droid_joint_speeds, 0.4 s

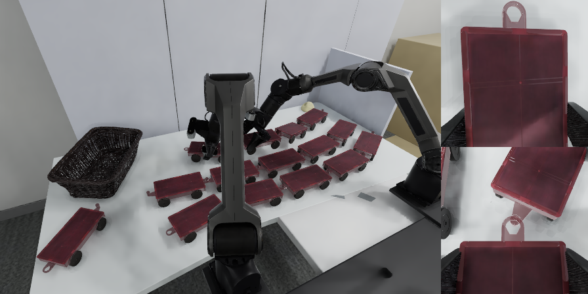R joints 31 134 -103 38 49 -79, 403 55 67, 3 58 -82, 100 -6 -1, 74. L joints -23 125 -82 27 36 -103, 458 185 39, 37 14 -92, 84 -47 27, 73. Camera -229 435 569, 74 -33 -58, -41 -91 0

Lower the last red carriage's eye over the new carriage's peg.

[0.00, 0.01, 0.01, 0.01, -0.02, -0.01, 0.38, -0.01, -0.01, 0.01, 0.00, 0.00, -0.02, 0.38]
